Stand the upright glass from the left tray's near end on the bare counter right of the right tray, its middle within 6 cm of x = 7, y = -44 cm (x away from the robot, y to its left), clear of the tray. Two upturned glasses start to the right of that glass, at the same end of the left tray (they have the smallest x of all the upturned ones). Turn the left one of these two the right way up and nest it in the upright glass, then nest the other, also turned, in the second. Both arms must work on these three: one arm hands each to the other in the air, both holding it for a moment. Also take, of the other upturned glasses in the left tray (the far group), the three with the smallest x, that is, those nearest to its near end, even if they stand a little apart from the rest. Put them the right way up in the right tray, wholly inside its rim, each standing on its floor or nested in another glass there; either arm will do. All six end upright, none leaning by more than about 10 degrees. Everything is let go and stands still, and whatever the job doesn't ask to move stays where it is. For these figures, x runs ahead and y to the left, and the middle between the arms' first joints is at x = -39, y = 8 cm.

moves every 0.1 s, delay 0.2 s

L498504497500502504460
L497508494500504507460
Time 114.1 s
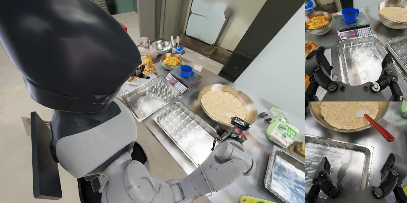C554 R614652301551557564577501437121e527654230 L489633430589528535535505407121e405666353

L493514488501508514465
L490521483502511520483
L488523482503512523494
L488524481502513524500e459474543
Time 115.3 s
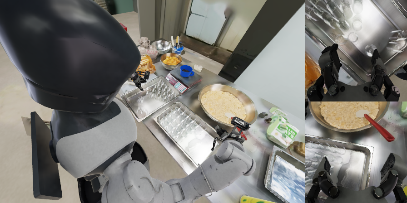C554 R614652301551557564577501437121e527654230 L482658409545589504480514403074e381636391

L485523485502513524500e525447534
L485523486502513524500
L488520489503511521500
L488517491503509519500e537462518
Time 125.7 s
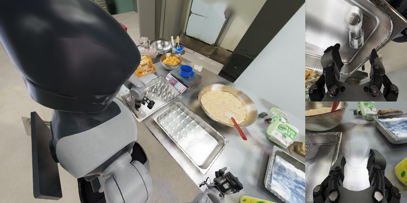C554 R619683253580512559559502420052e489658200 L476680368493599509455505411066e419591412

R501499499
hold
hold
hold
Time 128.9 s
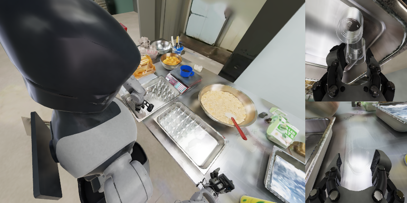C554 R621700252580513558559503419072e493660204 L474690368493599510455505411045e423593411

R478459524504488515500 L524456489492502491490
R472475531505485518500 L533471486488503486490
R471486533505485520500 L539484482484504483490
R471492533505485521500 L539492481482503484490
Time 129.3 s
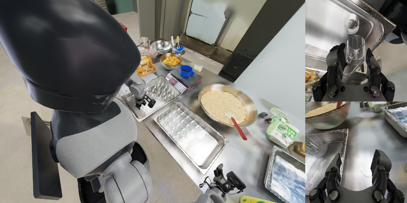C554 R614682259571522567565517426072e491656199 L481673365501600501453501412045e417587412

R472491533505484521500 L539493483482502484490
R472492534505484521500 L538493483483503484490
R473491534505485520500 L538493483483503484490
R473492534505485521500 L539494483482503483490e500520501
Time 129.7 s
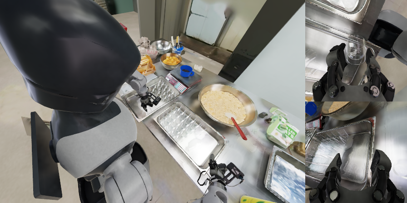C554 R598679274544535583570545444072e497652195 L496668358525594475447492416045e412591412

R473492534505484521500 L539494483482503484490e504523500
R474492533505485521500 L538494482482503484490
R475492533506485521500 L538494481483503484490
R474491534506485521500 L537495482483503485490
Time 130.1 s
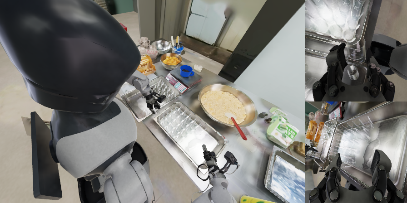C554 R583676288511537592561571464072e508649197 L511665352544575451439485422044e413598412

R474491535506485522500 L538494481482504484490
R474490535506485522500 L539494481482504484490
R474491536506485522500e526499525 L539495481483503484490
R474490536507485521500e524498526 L538495482483503484490e529540482
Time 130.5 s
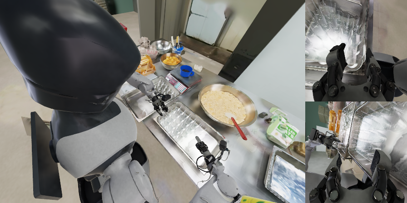C554 R568672301479529593540590482072e518649205 L525662346556547432431482430044e421608410

R473494534505485521500 L537495482483504485490e531542477
R478493530505488518500 L532496486486502488490
R481493526505490515500 L526496488489501491490
R487495519504493511500e512495514 L518496492492501493490
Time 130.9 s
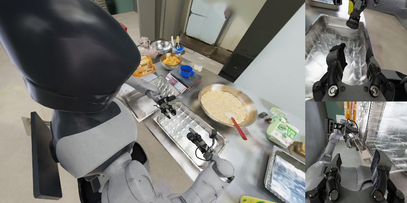C554 R556667313453511588513599495072e526650216 L539661340559517421423483439044e433621404

R491498513502495508500 L514496494494501495490
R497500505500498504500 L508497497497500497490
L504497498
L502497499
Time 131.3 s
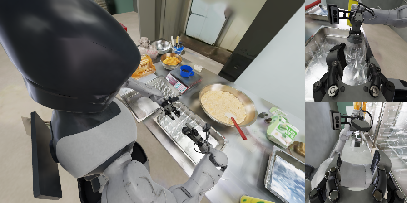C554 R550665320444499583498600500072e530650223 L545660337559503419420484442044e440628398

L502496499
L502497499
L501498499
hold
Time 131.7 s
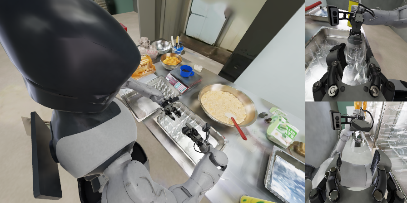C554 R550664320444499583497600500072e530650224 L545660337559503419420485441044e441628397

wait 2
R494502507
R488505515
R481505520
R480504523e501499501
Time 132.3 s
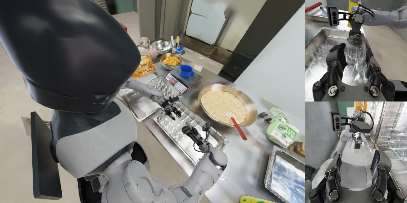C554 R549664322445499583497600500072e530650224 L545660337559502419420485441044e441628397

R485502517e505495499
R491502508
R497500502
hold
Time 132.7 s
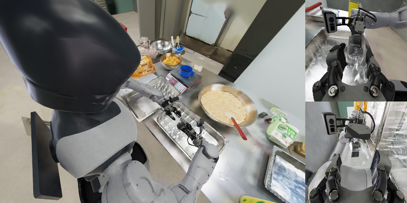C554 R543666330444498583496600500072e530651225 L545660337559502419420485441044e441628397

R499500500501500500467
R500501500500500500467e506492495
R500501499500500500479e507492495
R500501499499499499488
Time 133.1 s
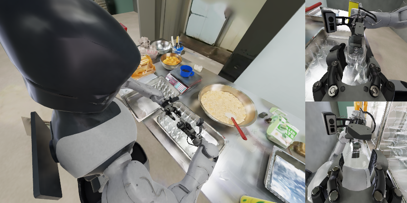C554 R542665330444498583497600501056e530650225 L545660337559502419420485441044e441628397

R500501499500500500488
R500501500500500500488
hold
hold
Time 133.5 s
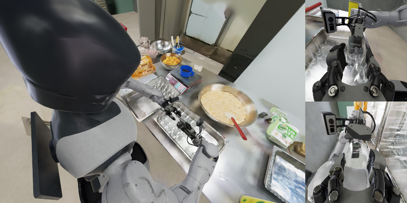C554 R542666330444498583497600500052e531649224 L545660337559502419420485441044e441628397

hold
hold
hold
hold
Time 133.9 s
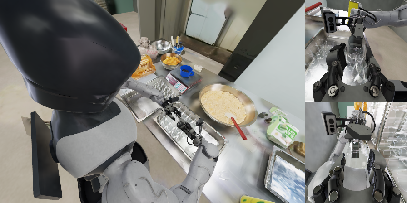C554 R542666330444498583497600500052e532649224 L545660337559502419420485441044e441628397

hold
L500500501500500500519
L500499501500500500519
L500499500500500500514
L500500500
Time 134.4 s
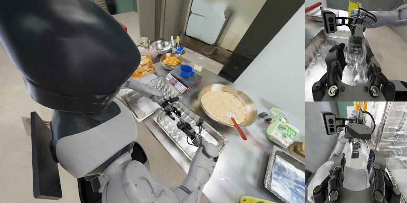C554 R542666330444498583497600500052e532648224 L545660337559502419420485441053e441628397

R506499491e505491493 L494501509
R512499482e507488490 L487501518
R526504466492502496490 L474506527508500506500
R536506455486503493490 L464510529516500511500e466467528
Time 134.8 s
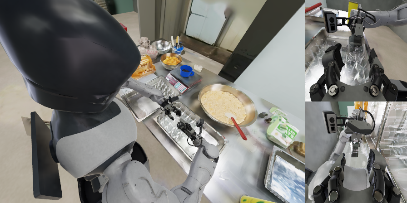C554 R543666328444498583496600500052e533646222 L544659339559502419420485442061e439627399

R541506450480504489490 L462510525522500514500
R542506451476504487490 L463512517524501516500
R541506452475504486490 L464510513523502515500
R540506453475504486490 L465510514523501515500
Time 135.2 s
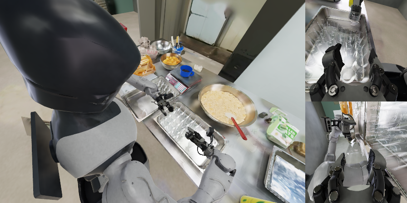C554 R557670310448523582507597477052e536637214 L531664348556532424423486437061e427616407

R539505452475504487490 L465511514524501516500
R540504453476504487490e508470492 L464510513524501516500e487482504
R540504453476504487490e508473495 L464510514524501515500e492487502
R540505452475504487490 L465510513523501515500
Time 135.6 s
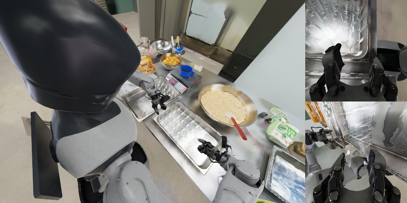C554 R574675290460561569522579443052e540625208 L518669353543569441426489434061e420603411

R540504454476504487490 L466510513523501515500
R539504455476503487490 L465511513523502516500
R539504455476503487490 L465511512523502516500
R539503455476504487490 L466511512524502516500
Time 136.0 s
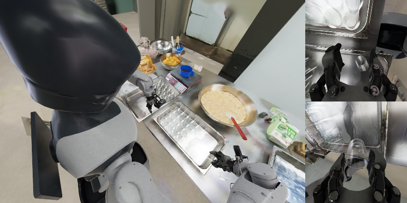C554 R590679269478588542531547418052e543617207 L504674358523592470428495431061e420598412

R533503461479504489490 L469510510520502514500e523498495
R527503470483502491490 L474508508517502512500e521498494
R519502480488501494490 L482507506512501508500
R512501488493501496490 L488505503508501506500
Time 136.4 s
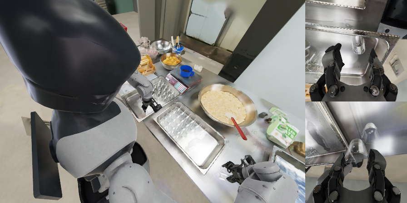C554 R606681250496599511532512406052e545611210 L492679362501600500428501431061e428595410

R505501496497500498490e503493503 L493502502504500503500
R502500500e502493502 L498501500e504493498
R501498500 Le503493499
R501498501
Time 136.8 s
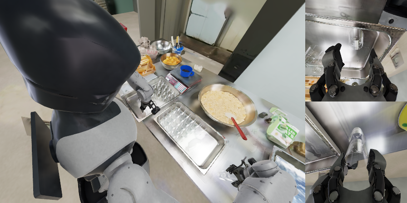C554 R610682245501600502531502405052e546610211 L488681363495599509427503432061e433594409

hold
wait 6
R500506501 L500506500
R500511501 L500512501
R499516500 L499521502
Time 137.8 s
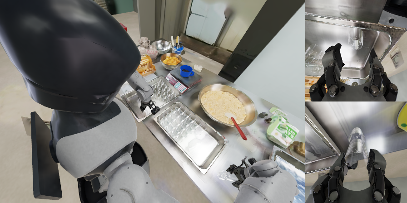C554 R611682246502600502531502405052e547609212 L488682363495599510427503432061e434593409

R499518499 L498527503e507506497
R498519499 L497526502e508504497
R498519499 L497520503
R498515500e502497504 L499513502
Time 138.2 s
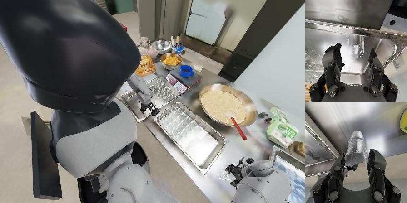C554 R611687246502600503531502405052e547610212 L488690363495599509427503432061e435595408

R498511500e503495504 L499508501
R501504498499500500521 L500504501500500500468
R501501499500500500521 L500502501500500500468
R500500500500500500515 L500501501500500500479
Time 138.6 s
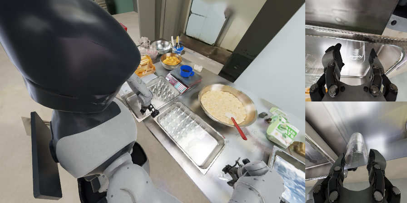C554 R610692246502600502531502405054e547610213 L487695363494599510427503432056e437597408

L500501501500500500487
L500501501500500500487
L500501501500500500487
hold
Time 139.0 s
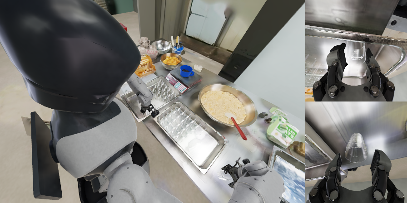C554 R611693246502600502531502405071e547610213 L487695363494599510427503432043e437596408

R500492500 L500490500
R500483500 L501479499
R494468508504499502500 L504459497
R488458517509499504500 L507445496
R479468531517498507500 L521451489491500492490
R471484539522497510500 L533463483482500486490
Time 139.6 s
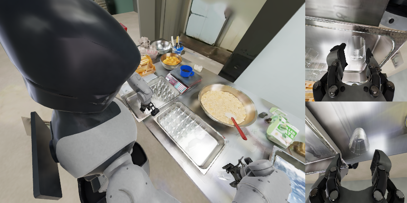C554 R608684248498600506532506405071e547608212 L487684362493599509427501431043e434593409

R466493539522497511500 L537478483478499484490
R466495539522497511500 L539487483477499483490
R466495539522496511500 L537492483477498485490
R466496539522496512500e497504495 L537492483477498485490
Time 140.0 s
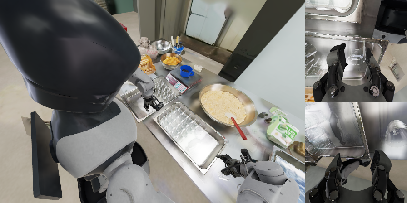C554 R595676266483592536532539414071e545608208 L499670356512598483426498432043e427590411

R465496539522497512500e497505497 L538492483477499484490
R465497537521497511500 L537493483477499484490
R465497538521496511500 L536493483476499485490
R465497539521496512500 L536494483476499485490e505534495
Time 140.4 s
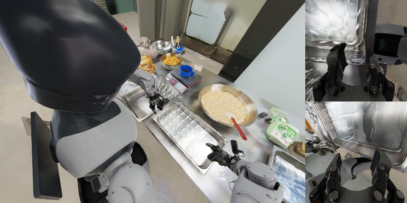C554 R581673284466570563527571435071e544611206 L514666350535581452426493434043e423598411

R463496542522496512500 L537494482477499485490e510538492
R463497542522496512500 L537494481476499485490
R463497540521495512500 L537493481476499485490
R464497540521496512500 L536494482477499486490
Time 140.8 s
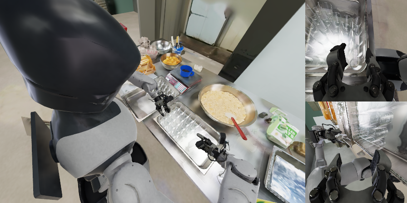C554 R566669301454540579516592463071e543617208 L528662344551549429423488437043e426611409

R470498534518497510500 L532495483480499488490
R475500528514497508500 L528496486483499489490
R483499520510498506500 L519497491488500492490
R487499514507498505500 L513498494492500495490
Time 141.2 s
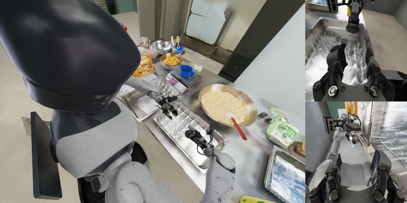C554 R553666316446509583503600491071e544625215 L541660339558514420421485440043e435624402

R494500507504499502500 L508498498496499498490
R498501503 L503498499
R500501500 L501498501
L501498500
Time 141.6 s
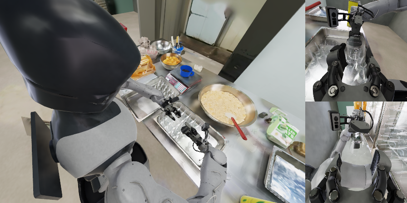C554 R549665321444499583498600500071e543629219 L545660337559503419420485442043e440630397

L501498501
L501498501
hold
hold
hold
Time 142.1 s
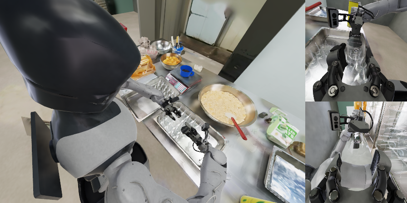C554 R549665321444499583498600500071e543629219 L546660337559502419420484442043e440630397

R494501506
R489502512499501500500
R484502517
R483501519
R488501514
R492500508
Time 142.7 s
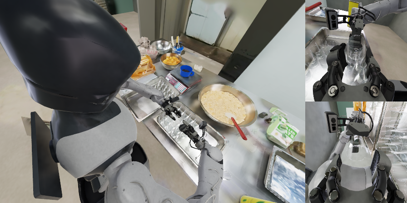C554 R545666326445499584498600499071e543630219 L546660337559502419420484442043e440630397

R497500503
R498500502
R499501501500500500468
R499501501500500500468
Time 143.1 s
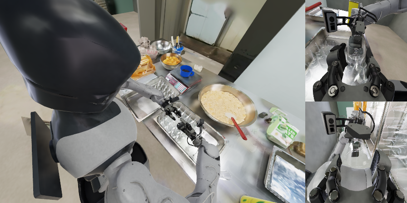C554 R542666329445499583498600500071e543630220 L546660337559502419420484442043e440630397

R499501500500500500479
R499500500500500500488
R500500500500500500488
R500500500500500500488
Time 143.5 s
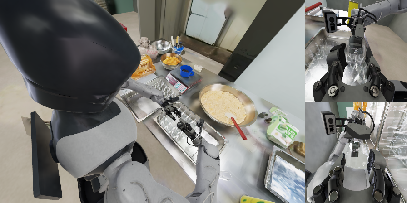C554 R542666329445499583498600500052e543630221 L546660337559502419420484442043e440630397

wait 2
L500500500500500500520
L500500500500500500520
L500500500500500500515
hold
R505500493 L494500508
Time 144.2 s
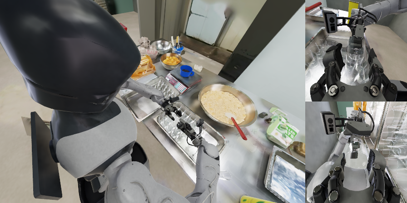C554 R542666329445499583498600499052e543630220 L546660337559502419420484442060e440630397

R509500486 L489500516
R523501471495502498490 L480504532507502502500
R533503459490502495490 L474507542514504505500e482472522
R540503454483503490490 L477508546521505507500e485463522
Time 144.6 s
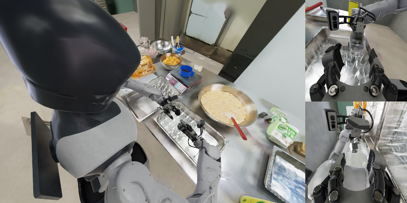C554 R544666325444500583498600498052e543629219 L542660341558504419420485442061e438628399

R540503456479504487490 L479509541525507508500
R539501457479504487490 L481507538525507508500
R538501457479503487490 L481508539524507508500
R538501457478503487490 L480509539525507509500
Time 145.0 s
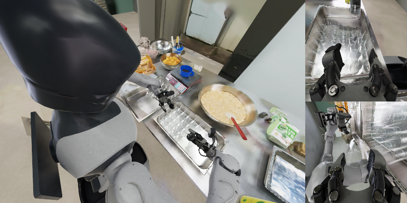C554 R558670308448529581511596473052e543620211 L533664357549535420416493446061e432615406

R539500458479504487490 L481509539525507509500
R539500458479503487490 L481507538524507508500
R538501457478503487490 L480508539525507508500
R538500459479504487490 L479509539526508509500
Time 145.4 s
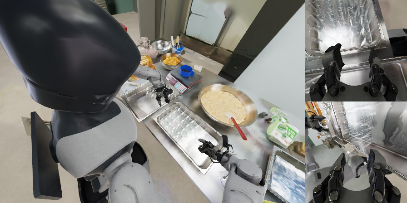C554 R574673289459562567526578443052e543613206 L525667371534567434412499453061e432602409

R537500459479503488490 L480509538526508510500e514459492
R537501458479503488490 L480509539525508510500
R536501460479503488490 L479509539525508509500
R535501461479503488490 L479509539525507509500
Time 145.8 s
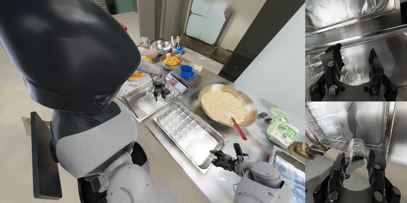C554 R589675270476587543535550421052e544608207 L517672385517590460407501463061e436587408

R534501462479503488490 L480509537524507509500
R528500469483502490490 L483508531521507508500
R522500475487501493490 L486506525517506506500
R516500482491501495490 L490504517512504504500e511486490
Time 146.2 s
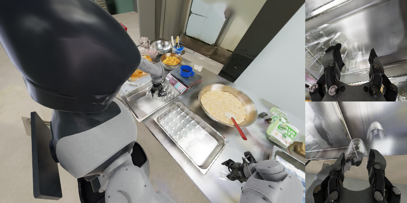C554 R604677253494599515538516409052e546605209 L509677399502600493404500473061e440579404

R511500488493501496490 L493503512508502503500e512486489
R506499495496501498490 L495501507504501503500
R503499499e501494502 L498501502
Re501494500
